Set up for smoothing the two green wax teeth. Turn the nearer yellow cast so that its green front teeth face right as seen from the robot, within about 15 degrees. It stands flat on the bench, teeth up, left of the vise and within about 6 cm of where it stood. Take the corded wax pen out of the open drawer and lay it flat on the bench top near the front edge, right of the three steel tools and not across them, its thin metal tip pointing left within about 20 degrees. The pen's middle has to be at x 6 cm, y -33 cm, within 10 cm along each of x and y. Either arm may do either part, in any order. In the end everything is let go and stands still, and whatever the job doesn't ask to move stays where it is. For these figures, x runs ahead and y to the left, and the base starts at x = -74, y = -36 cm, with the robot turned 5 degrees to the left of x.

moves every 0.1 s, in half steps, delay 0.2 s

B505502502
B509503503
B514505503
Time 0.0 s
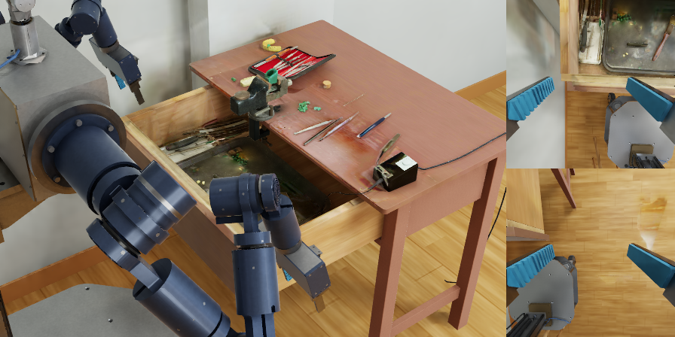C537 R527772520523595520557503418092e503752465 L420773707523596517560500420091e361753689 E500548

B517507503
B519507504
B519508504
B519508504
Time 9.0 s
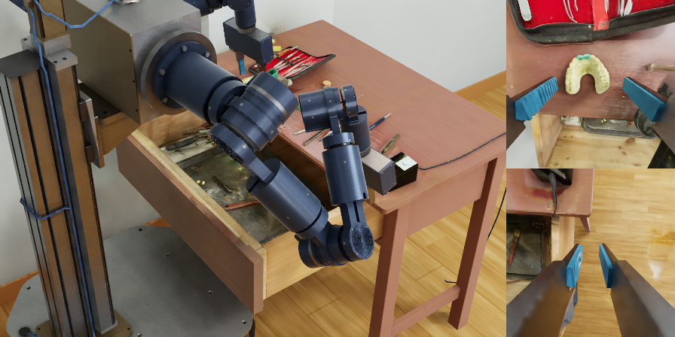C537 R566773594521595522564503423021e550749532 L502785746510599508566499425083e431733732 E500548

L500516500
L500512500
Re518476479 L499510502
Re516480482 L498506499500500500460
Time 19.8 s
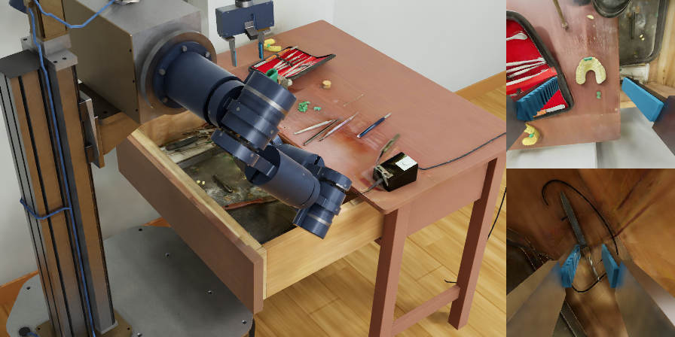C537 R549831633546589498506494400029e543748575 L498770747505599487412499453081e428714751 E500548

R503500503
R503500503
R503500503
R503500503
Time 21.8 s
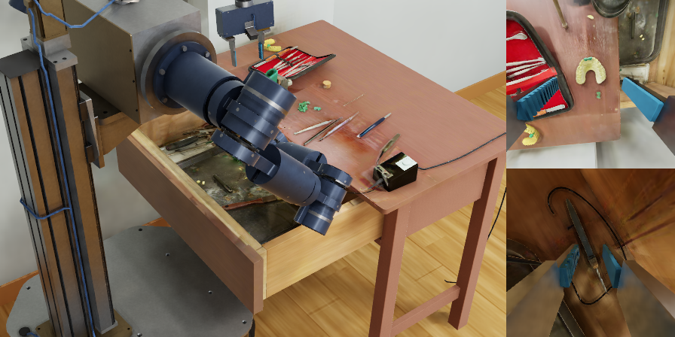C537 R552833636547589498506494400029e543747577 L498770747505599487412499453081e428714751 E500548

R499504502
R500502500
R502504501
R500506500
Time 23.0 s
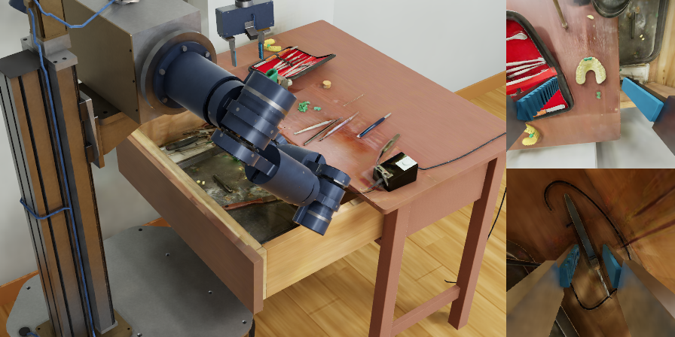C537 R552835636546589498506494400029e542748577 L498770747505599487412499453081e428714751 E500548

hold
R500502500
R502502501
R499504502
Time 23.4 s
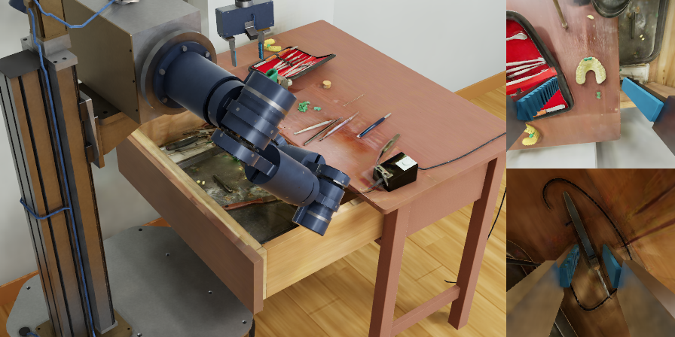C537 R552835636546589498507494400029e542748577 L498770747505599487412499453081e428714751 E500548

R500500500
R500500500
R498502496
hold
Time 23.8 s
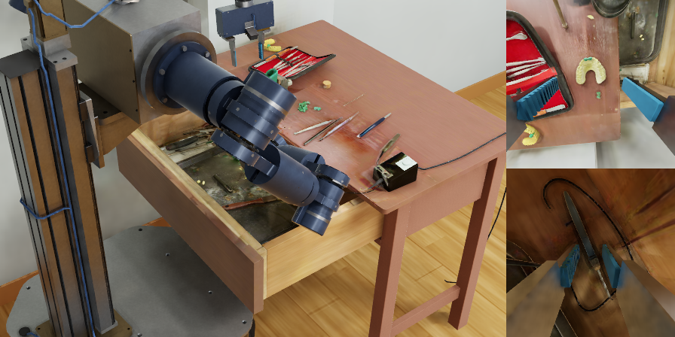C537 R552835636547588498507494400029e542748577 L498770747505599487412499453081e429714751 E500548

R500500500500500500471
R500500500500500500471
R500500500500500500489
R500500500500500500492
R500500500500500500492
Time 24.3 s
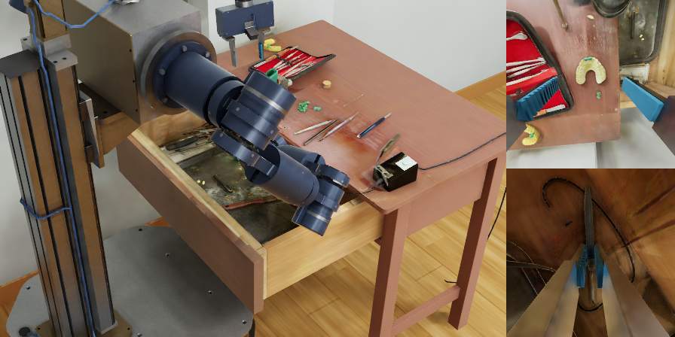C537 R552835636547588498507494400009e542748577 L498770747505599487412499453081e429714751 E500548

R500500500500500500492
R479476487
R458454475
R443440472500506500492
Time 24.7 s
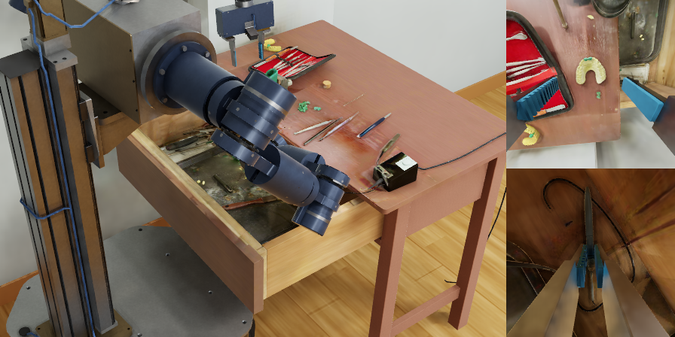C537 R550833635546589498507494400009e542748577 L498770747505599487412499453081e429714751 E500548

R434434467500512500492
R434428470503512500492
R438424474503512500492
R461412490502520501492
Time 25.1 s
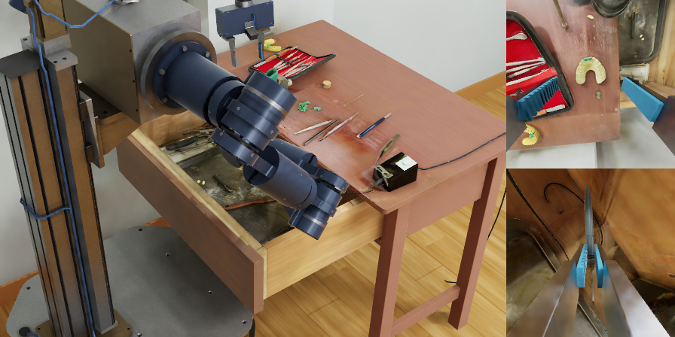C537 R537819628546589495499495400009e540749577 L498770747505599487412499453081e428714751 E500548

R486402504503530500492
R495400509503532500492
R498400514503530500492
R500398513501530498492
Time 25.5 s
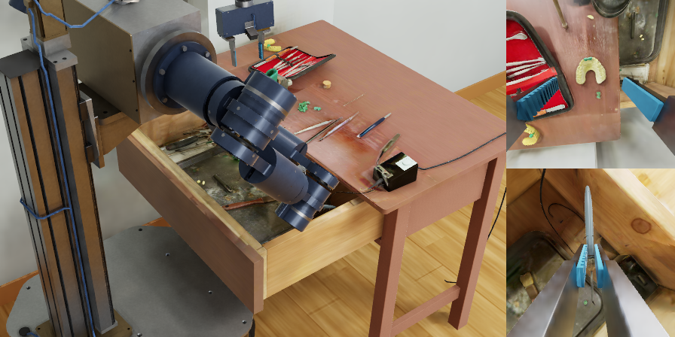C537 R532799627544589488479497402009e536747584 L498770747505599487412499453081e429714751 E500548

R501396514503530500492e537420571
R499442510503516500492e546432545
R506482505
hold
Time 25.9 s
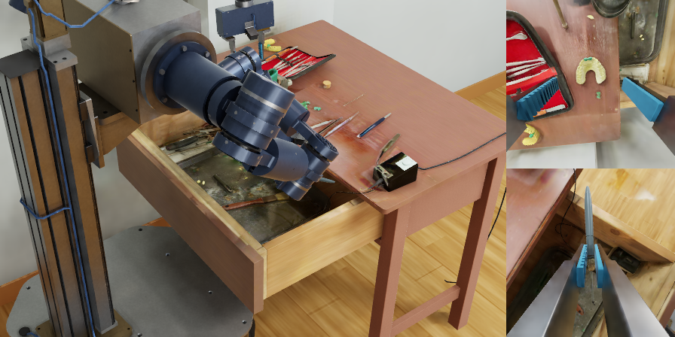C537 R532780630542589481460499408009e537739594 L498770747505599487412499453081e428714751 E500548

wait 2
R503500503e500498503
R506502511498506499492e501492508
R511506520497512500492e500484516
R518508531497516500492e499480520
R527510536498520499492e498474524
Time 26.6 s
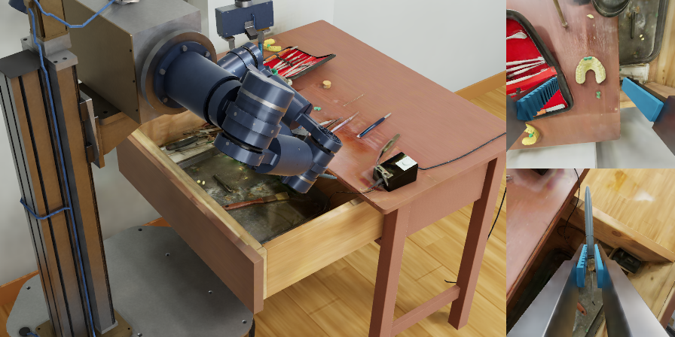C537 R533781632541589478456498410009e539735597 L498770747505599487412499453081e428714751 E500548

R530510542500524497492e498468527
R534508543500528497492e495464530
R540504542501528498492e495464530
R544504541504530498492e494462529
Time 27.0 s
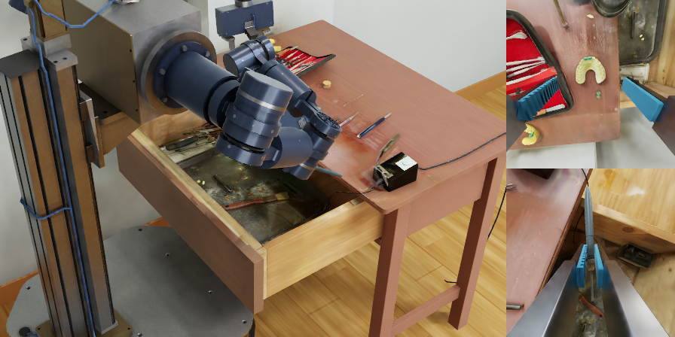C537 R540783641538588470440498420009e538729603 L498770747505599487412499453081e428714751 E500548

R545502536505530497492e492462528
R544498532505526497492e491464526
R540496527505524497492e490468523
R534496522504520498492e490472521
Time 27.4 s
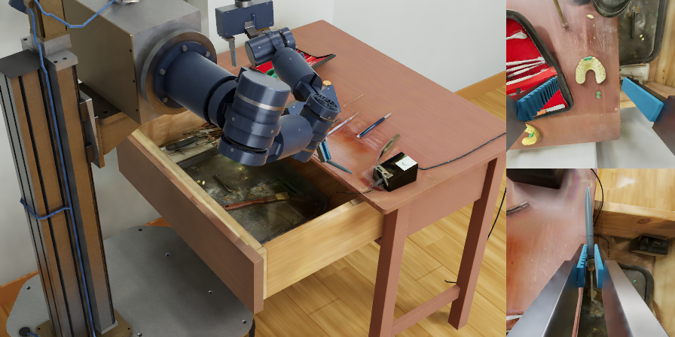C537 R549784648532588465424502435009e537722608 L498770747505599487412499453081e428714751 E500548

R527496515504516498492e493478515
R515496507501510498492e496488507
R506498502e496496505
hold
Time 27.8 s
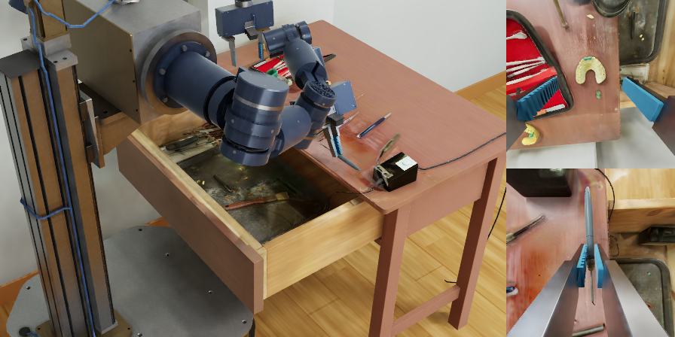C537 R555783652529589464417504445009e536717611 L498770747505599487412499453081e428714751 E500548

hold
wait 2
R499512502
R499524502503498500492
R499522502
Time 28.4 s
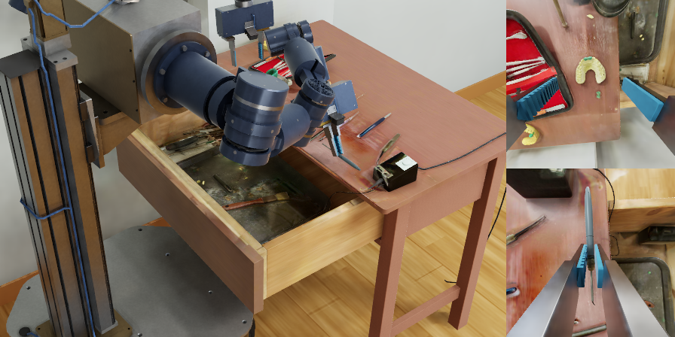C537 R555784652528589463417504445009e535717612 L498770747505599487412499453081e428714751 E500548

R500516500
R500512500
R500506500500500500520
R500502500500500500520e492506501
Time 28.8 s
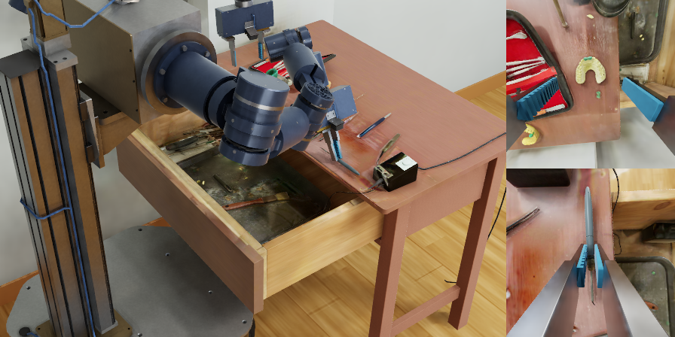C537 R555788652529589465417505444009e534719611 L498770747505599487412499453081e428714751 E500548

R500500500500500500509e492506501
hold
hold
hold
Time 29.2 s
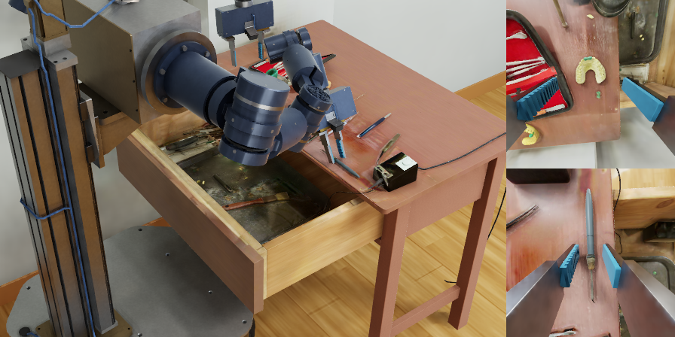C537 R555788653529589465417505444029e534719611 L498770747505599487412499453081e428714751 E500548

R500462497
R498422496
R490418481500500500516
R479426466500500500516
R487460478
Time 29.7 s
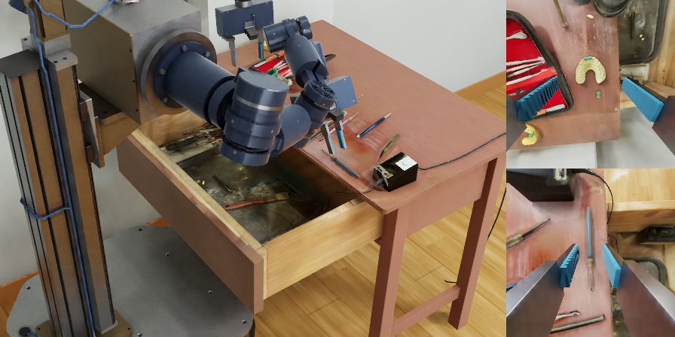C537 R553776650529589465417505444042e537717611 L498770747505599487412499453081e428714751 E500548

R500492494
hold
hold
hold
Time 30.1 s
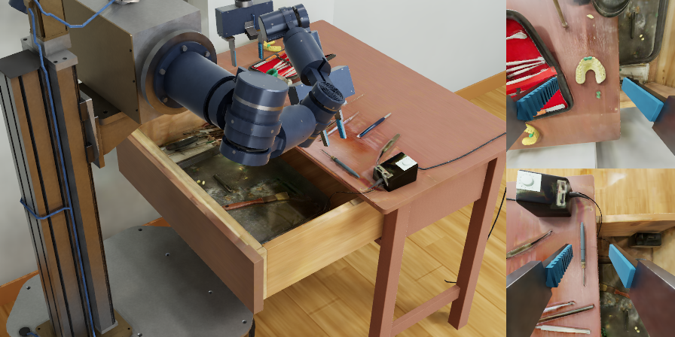C537 R552771648529589465417505444045e540717609 L498770747505599487412499453081e428714751 E500548

hold
hold
hold
hold
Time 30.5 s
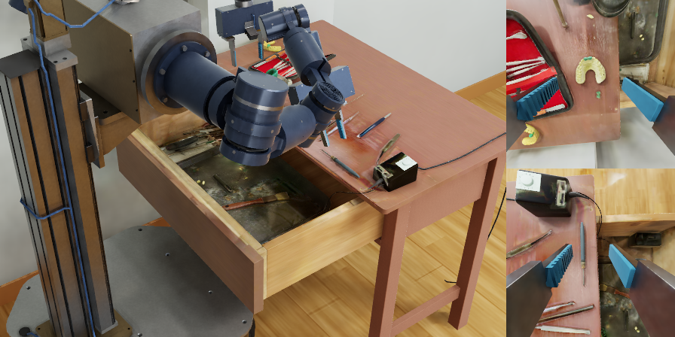C537 R552771647529589465417505444045e540717609 L498770747505599487412499453081e428714751 E500548

hold
hold
hold
hold
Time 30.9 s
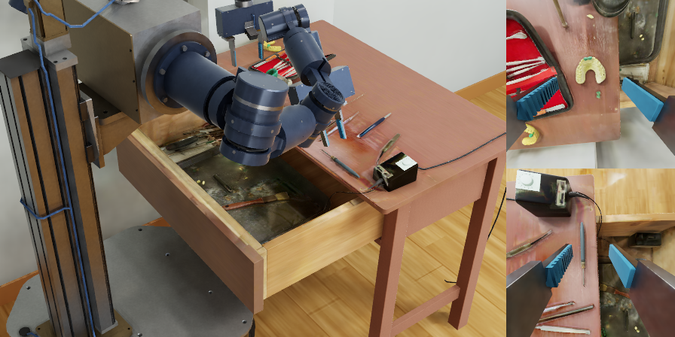C537 R552771647529589465417505444045e540717609 L498770747505599487412499453081e428714751 E500548

hold
hold
hold
hold
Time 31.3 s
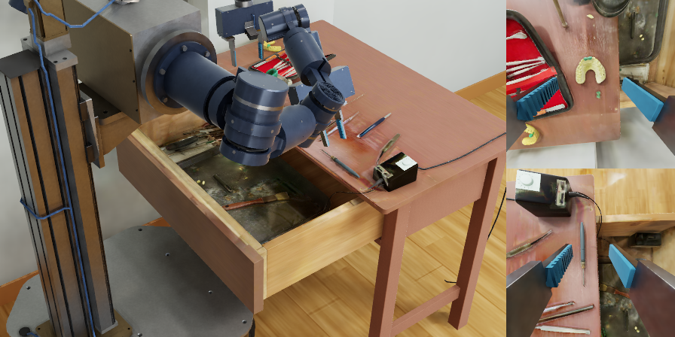C537 R552771647529589465417505444045e540717609 L498770747505599487412499453081e428714751 E500548

done
